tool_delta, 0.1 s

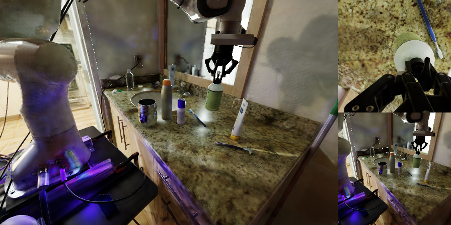R 219 131 605, 0 100 4, -97 -1 23, 26. Camera 327, 1 44 90, 100 -2 0

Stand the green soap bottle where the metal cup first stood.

R466468521501505499474
